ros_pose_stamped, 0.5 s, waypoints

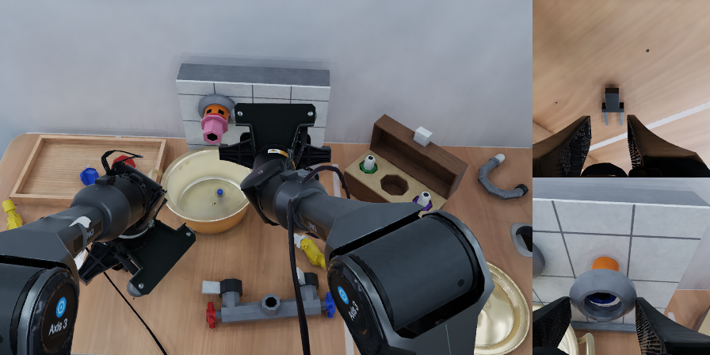R 409 -22 153, 88 2 -47, 3 -100 1, 56. L 238 211 57, 19 33 -92, -87 49 0, 33. Camera -133 -41 702, 64 4 -77, 6 -100 0
right_pose: {position: {x: 0.4087, y: -0.0219, z: 0.1530}, orientation: {x: -0.857, y: -0.015, z: -0.515, w: 0.004}}
right_gripper: {position: 0.0557}
left_pose: {position: {x: 0.2383, y: 0.2107, z: 0.0570}, orientation: {x: -0.496, y: 0.846, z: 0.098, w: 0.167}}
left_gripper: {position: 0.0328}

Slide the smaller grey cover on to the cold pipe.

right_pose: {position: {x: 0.4218, y: -0.0173, z: 0.1498}, orientation: {x: -0.813, y: 0.004, z: -0.582, w: -0.002}}
right_gripper: {position: 0.0151}
left_pose: {position: {x: 0.2385, y: 0.2109, z: 0.0572}, orientation: {x: -0.495, y: 0.847, z: 0.099, w: 0.168}}
left_gripper: {position: 0.0322}
